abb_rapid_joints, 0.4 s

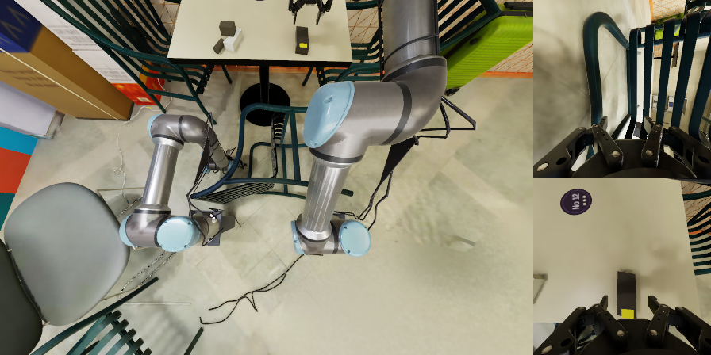R joints 93 -50 38 -88 -90 -177, 796 -135 829, 18 1 -98, 0 -100 -1, 82. L joints 88 0 96 -163 -153 -159, 428 184 122, -20 -89 -42, -3 -42 91, 75. Camera 76 -3 1250, 23 1 -97, 2 -100 -1
T_ROB_R: MoveAbsJ [92.6,-50.0,37.9,-88.1,-90.2,-177.3], vmax, fine, tool0;
T_ROB_R: g_MoveTo 82.3;
T_ROB_L: MoveAbsJ [88.4,0.1,95.9,-163.3,-153.1,-158.8], vmax, fine, tool0;
T_ROB_L: g_MoveTo 75.0;

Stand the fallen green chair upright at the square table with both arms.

T_ROB_R: MoveAbsJ [92.6,-49.0,33.3,-84.4,-90.2,-177.3], vmax, fine, tool0;
T_ROB_R: g_MoveTo 74.8;
T_ROB_L: g_MoveTo 74.7;
